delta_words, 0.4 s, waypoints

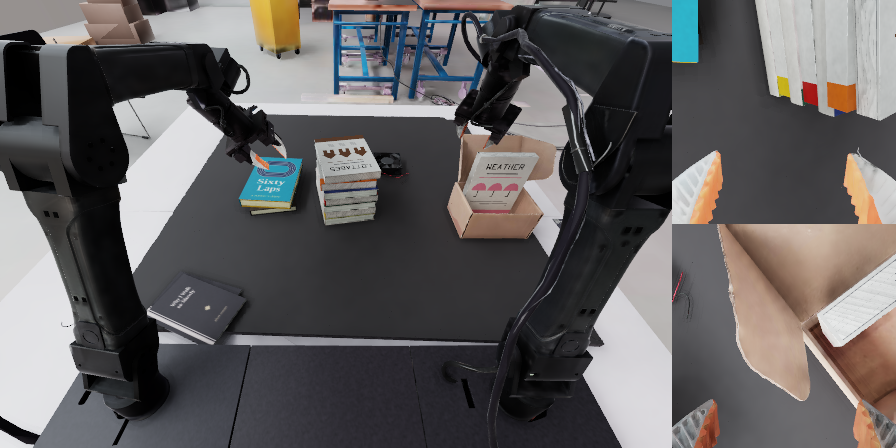R 304 300 577, 16 89 43, 78 15 -61, 53. L -138 342 560, 54 81 21, 83 -56 0, 48. Camera 539, 0 70 72, 100 0 0

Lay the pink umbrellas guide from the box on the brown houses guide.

R right 52 down 3 away 11 tipnear 1 cw 28 tipleft 10 open 5 L right 0 tipaway 0 close 1
